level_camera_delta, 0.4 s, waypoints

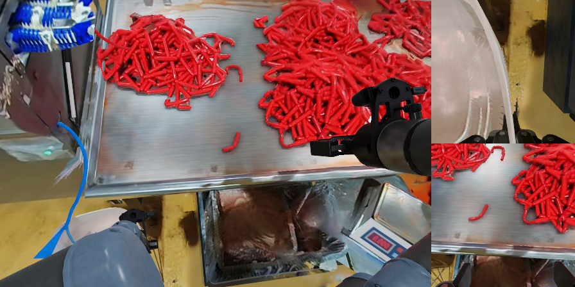R 283 463 253, -8 87 48, 99 0 17, 88. L -184 969 85, -3 100 0, 99 4 13, 5. Camera 879, 7 88 46, 100 -8 0

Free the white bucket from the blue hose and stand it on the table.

L485441496504499470496
